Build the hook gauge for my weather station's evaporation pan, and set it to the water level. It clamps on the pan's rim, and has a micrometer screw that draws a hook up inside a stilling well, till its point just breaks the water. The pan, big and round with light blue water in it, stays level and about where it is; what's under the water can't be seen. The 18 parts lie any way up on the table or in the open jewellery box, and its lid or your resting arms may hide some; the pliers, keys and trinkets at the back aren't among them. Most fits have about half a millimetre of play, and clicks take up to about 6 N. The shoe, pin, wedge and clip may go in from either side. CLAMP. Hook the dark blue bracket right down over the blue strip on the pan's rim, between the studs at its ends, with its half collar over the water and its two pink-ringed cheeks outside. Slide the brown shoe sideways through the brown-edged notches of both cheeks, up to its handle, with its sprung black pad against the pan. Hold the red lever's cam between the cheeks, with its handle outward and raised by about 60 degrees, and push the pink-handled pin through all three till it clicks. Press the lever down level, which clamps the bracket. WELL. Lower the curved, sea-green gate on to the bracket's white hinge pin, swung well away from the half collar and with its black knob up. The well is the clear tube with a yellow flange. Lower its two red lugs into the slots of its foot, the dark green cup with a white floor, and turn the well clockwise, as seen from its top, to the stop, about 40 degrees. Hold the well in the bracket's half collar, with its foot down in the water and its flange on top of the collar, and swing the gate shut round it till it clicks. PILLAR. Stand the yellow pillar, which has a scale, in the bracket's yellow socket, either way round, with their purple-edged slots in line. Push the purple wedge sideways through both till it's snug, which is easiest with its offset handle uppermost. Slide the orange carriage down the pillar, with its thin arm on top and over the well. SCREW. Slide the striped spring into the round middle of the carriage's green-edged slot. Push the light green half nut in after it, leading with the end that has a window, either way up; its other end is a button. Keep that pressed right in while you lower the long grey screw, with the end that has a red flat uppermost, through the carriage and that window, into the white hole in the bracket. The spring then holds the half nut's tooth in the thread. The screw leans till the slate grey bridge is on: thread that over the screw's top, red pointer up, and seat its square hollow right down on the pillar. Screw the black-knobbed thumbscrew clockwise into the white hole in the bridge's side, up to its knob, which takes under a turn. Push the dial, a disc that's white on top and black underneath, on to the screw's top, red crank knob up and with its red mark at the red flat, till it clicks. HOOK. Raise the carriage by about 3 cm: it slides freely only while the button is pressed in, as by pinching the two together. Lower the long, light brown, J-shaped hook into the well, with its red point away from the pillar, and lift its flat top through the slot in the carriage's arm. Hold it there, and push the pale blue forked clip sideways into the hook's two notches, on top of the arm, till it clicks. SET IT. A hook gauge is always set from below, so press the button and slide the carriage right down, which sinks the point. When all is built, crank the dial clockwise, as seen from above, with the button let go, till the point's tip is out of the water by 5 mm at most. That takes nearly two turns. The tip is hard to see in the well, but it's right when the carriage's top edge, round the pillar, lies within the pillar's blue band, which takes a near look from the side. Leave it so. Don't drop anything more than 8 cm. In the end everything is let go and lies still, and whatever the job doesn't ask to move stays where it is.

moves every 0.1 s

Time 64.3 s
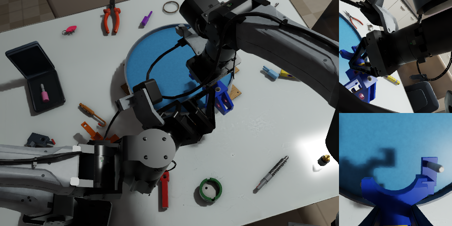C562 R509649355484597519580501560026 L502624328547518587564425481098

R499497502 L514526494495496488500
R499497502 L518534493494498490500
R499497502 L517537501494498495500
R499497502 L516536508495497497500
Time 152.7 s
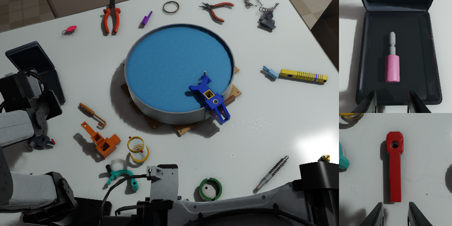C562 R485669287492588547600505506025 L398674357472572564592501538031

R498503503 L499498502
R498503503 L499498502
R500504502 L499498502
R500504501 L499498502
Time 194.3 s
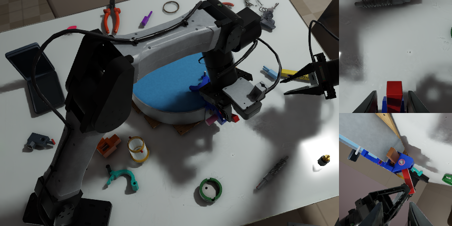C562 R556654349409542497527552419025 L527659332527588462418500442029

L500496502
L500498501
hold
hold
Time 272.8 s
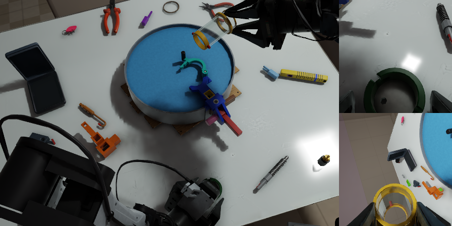C562 R521610362414537534531592478039 L510678297557545568575505434071

hold
hold
hold
L501498500
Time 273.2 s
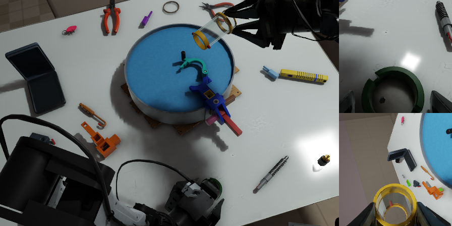C562 R521610362414537534531592478039 L511679297558546568575504434071

L501498500
L501498500
hold
L501498500
L501498500
L501498500500499499469
L501498500500499499469
L501498500500499499485
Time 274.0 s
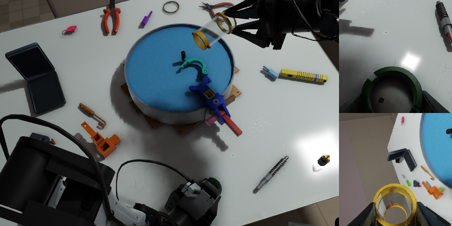C562 R521610362414537534531592478039 L511679297558546568575505434052

L501498500500499499488
L501498500500499499488
L501498500500499499488
L501498500
L501498500
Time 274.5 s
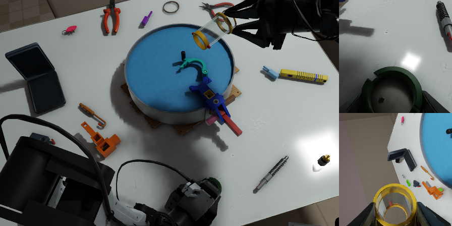C562 R521610362414537534531592478039 L511679297557546568575505434052

L501498500
L501498500
L501498500
L501498500
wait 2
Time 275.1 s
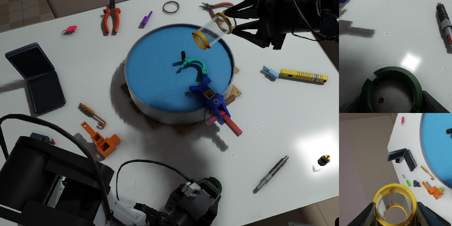C562 R521610362414537534531592478039 L511678297557545568575504434052

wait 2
R504501496506497497490 L501485500501501499490
R507502491511494494490 L501470500
R507502489512493493490 L502468500
R508501490513493493490 L503465503502504501490
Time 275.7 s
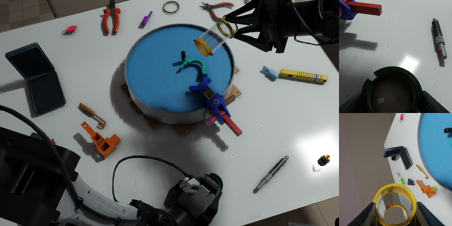C562 R521611360414539533536592485039 L511671297558544568575502434052

R509501491514492493490 L501466507504506505490
R510503490514492493490 L501463509504508508490
R511503488518490492490 L504468510504512513490
R511504485520488491490 L506475511503516518490
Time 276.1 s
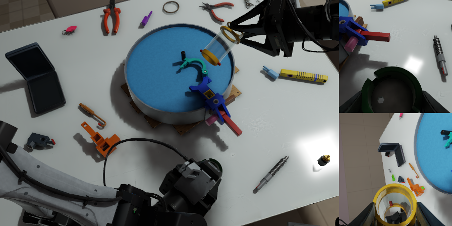C562 R524611355414541530543590503039 L509656302557545568572511432052

R511503483522487491490 L506485510502519521490
R511503482523486491490 L507492506501522522490
R511503482523485491490 L507497503499524522490
R510503482524485492490 L507499502498526522490
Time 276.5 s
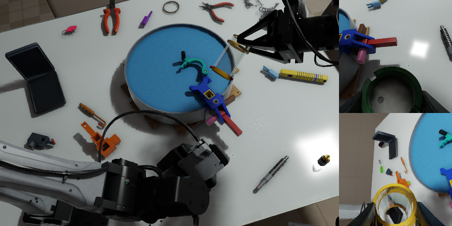C562 R526612350414542527549584523039 L509652308555555562561524424052

R510503483525485492490 L507500500497527520490
R509503482524485492490 L507500498496528519490
R509502482524484493490 L507500496495529517490
R509502481524484493490 L507500496493530515490
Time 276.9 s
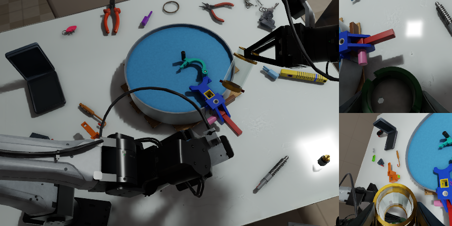C562 R529612342413544523549571551039 L508652312552571548536533413052

R508503482525484494490 L507498494492532512490
R508502481525484494490 L507497493491533510490
R507502481525485495490 L507496491490534507490
R507502481525485495490 L508495490489534505490
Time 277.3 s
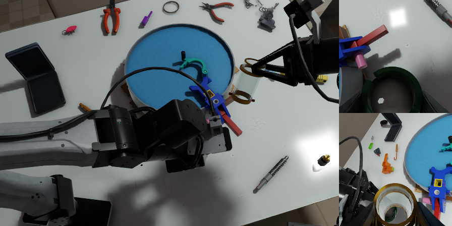C562 R531612336413544520544553573039 L507650314552580530511529405052

R507502481524485496490 L509495489488535502490
R506503481524485496490 L510495489488535500490
R506503482524484497490 L511492490487535496490
R505502481524485497490 L512489491487535492490
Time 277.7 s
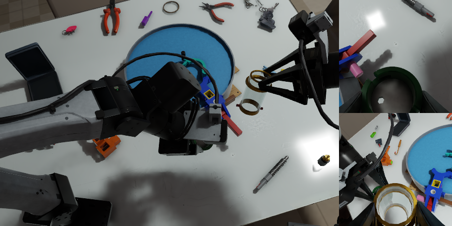C562 R533613329412544517534533588039 L507648316554584508486518403052

R505501482525485498490 L514486493487534487490
R505501481525485498490 L515484494487533484490
R505501482525485499490 L518483498487531481490
R504501483524486499490 L521483500488529479490
